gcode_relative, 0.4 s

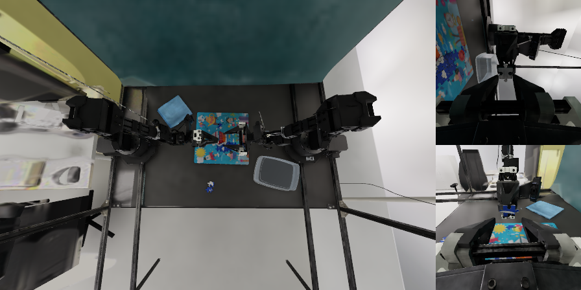R 3 -34 145, -1 100 -2, 100 1 0, 48. L 2 13 149, 0 -100 -1, 2 -1 100, 26. Camera -156 -10 807, 20 2 -98, 0 -100 -2

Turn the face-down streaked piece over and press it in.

T1 G91 G1 X0.1 Y0.4 Z0.6 A0.0 B0.0 C0.0 S49.1
T2 G91 G1 X0.4 Y0.0 Z0.6 A-0.2 B-0.1 C0.0 S14.9
